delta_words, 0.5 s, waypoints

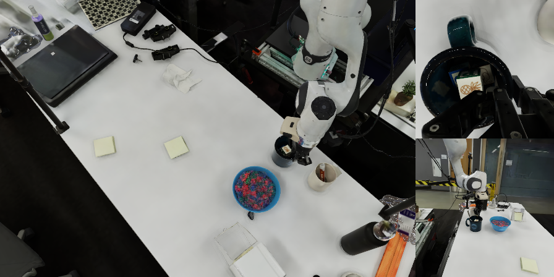R 325 1097 489, 0 100 1, 35 1 -94, 15. Camera 1188, 0 89 46, 100 0 0

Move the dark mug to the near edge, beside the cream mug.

R down 3 near 5 tipaway 0 close 15
